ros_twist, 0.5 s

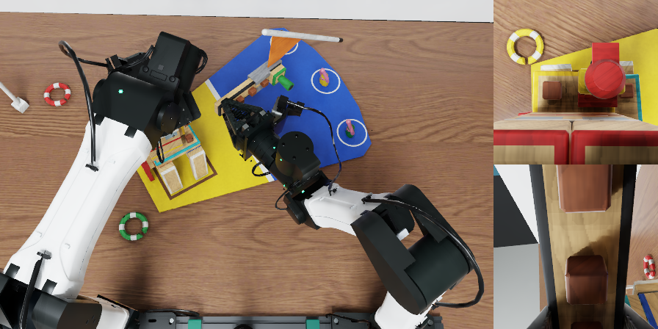R 398 56 185, 74 68 -3, -6 2 -100, 31. L 348 184 250, 45 24 -86, 48 -88 0, 90. Camera 15 40 893, 36 -3 -93, 0 -100 3

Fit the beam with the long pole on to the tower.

right_twist: {linear: {x: 0.001, y: -0.001, z: 0.000}, angular: {x: 0.00, y: 0.00, z: 0.00}}
right_gripper: {position: 0.000}
left_twist: {linear: {x: 0.001, y: 0.001, z: -0.001}, angular: {x: 0.00, y: -0.01, z: 0.00}}
left_gripper: {position: 0.087}
